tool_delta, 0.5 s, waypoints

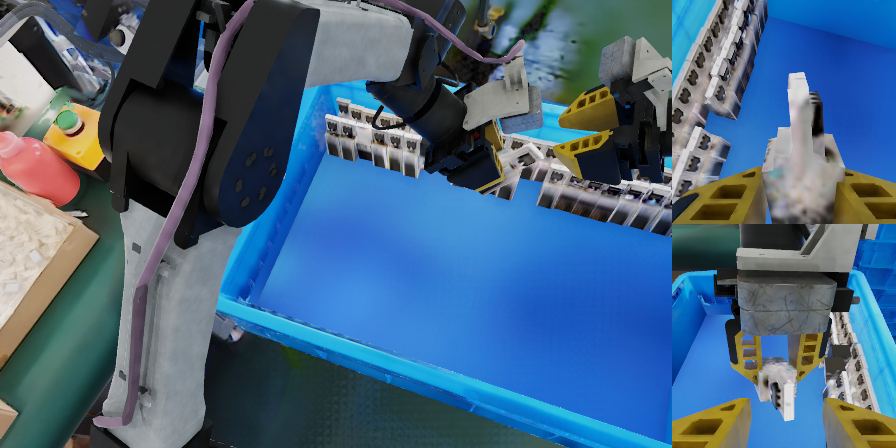R 181 484 336, -87 40 28, 32 3 95, 36. L 115 549 346, 66 72 -22, -14 -16 -98, 28. Camera 745, -13 88 45, 99 14 0

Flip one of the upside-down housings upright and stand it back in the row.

R493497515501502497501 L504499497501501521472
